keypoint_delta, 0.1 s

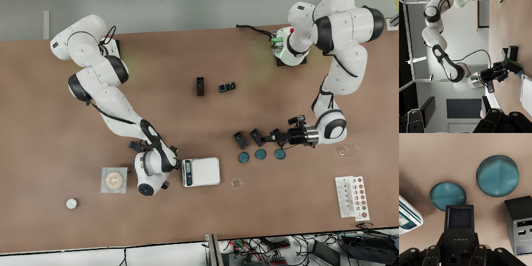R -141 1469 45, 21 87 44, -92 2 40, 41. L 293 1231 106, -99 -2 -10, -2 100 0, 68. Camera 1525, 0 99 11, 100 0 0

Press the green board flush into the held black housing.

R490497534445518485519515453 L499503500501510502497501502
